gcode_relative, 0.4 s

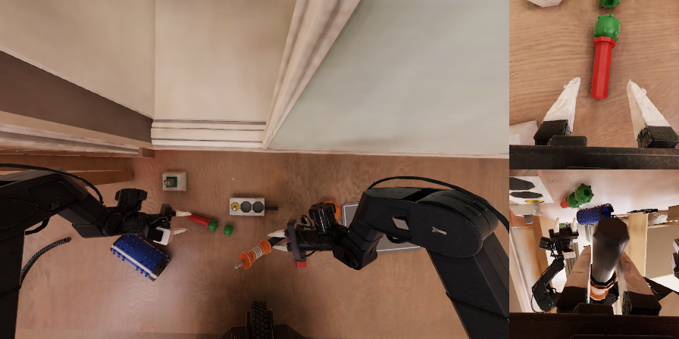R 110 -51 119, -22 89 -41, -98 -19 10, 25. L 154 261 63, -23 -68 -70, -96 27 5, 48. Camera 357 7 605, -3 0 -100, -1 -100 0

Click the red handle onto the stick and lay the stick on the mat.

T1 G91 G1 X-7.5 Y0.3 Z1.0 A1.9 B3.1 C-1.8 S0.0
T2 G91 G1 X-2.5 Y-4.6 Z-7.9 A-0.9 B-1.4 C-0.6 S47.8
